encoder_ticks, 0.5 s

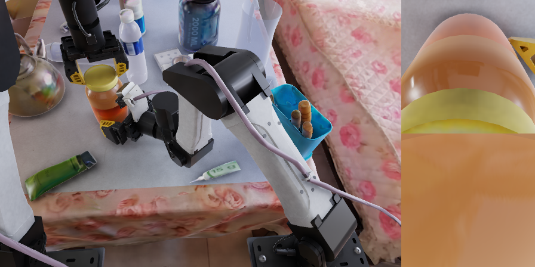R joints 39 149 58 80 -18 -3, 378 144 39, 52 84 -16, 85 -53 0, 82. L joints -12 118 100 -72 0 -29, 388 158 157, -1 0 -100, 31 -95 -1, 69. Camera -91 -1 608, 57 -9 -82, -8 -100 6
2492,3740,2713,2959,1839,2012,82,1917,3394,3184,1228,2053,1717,69

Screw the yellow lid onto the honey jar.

2492,3740,2713,2959,1839,2012,75,1913,3400,3171,1243,2048,2276,59
